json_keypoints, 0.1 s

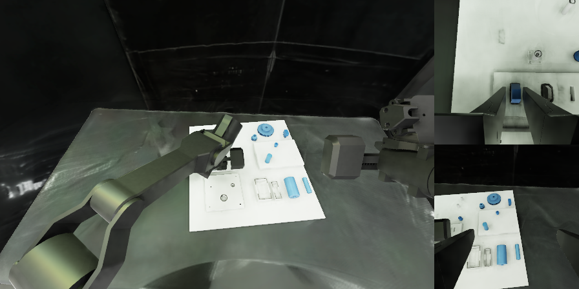R 353 -248 280, 76 1 -65, 1 -100 0, 86. L 460 26 34, 46 5 -89, 11 -99 0, 17. Camera 153 -3 551, 59 2 -81, 2 -100 -1
{"right": {"points": [261.5, -249.1, 357.4, 352.2, -194.8, 279.7, 353.8, -300.7, 279.8]}, "left": {"points": [404.8, 20.3, 140.4, 461.9, 7.6, 34.0, 457.7, 44.8, 33.9]}}

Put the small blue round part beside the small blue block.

{"right": {"points": [261.5, -248.9, 357.5, 352.3, -194.8, 279.7, 353.7, -300.8, 279.9]}, "left": {"points": [401.7, 20.4, 156.7, 459.2, 7.4, 50.4, 455.0, 44.7, 50.2]}}
